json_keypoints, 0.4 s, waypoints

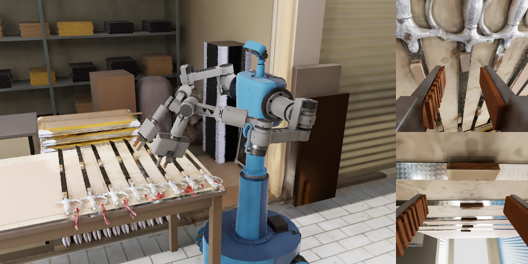R 612 -165 52, 63 6 -77, -6 100 3, 58. L 582 223 112, 30 -31 -90, 95 5 30, 26. Camera 950 1673 806, -32 -88 -34, -94 35 0
{"right": {"points": [536.4, -172.1, 144.5, 614.8, -203.9, 50.7, 610.0, -125.6, 53.1]}, "left": {"points": [546.1, 260.0, 220.7, 604.2, 224.2, 119.3, 560.0, 221.9, 105.4]}}

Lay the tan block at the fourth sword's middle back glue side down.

{"right": {"points": [539.8, -205.4, 178.8, 605.4, -223.4, 72.8, 596.1, -147.7, 82.0]}, "left": {"points": [546.2, 259.9, 220.5, 604.0, 224.0, 119.1, 560.2, 221.7, 105.3]}}
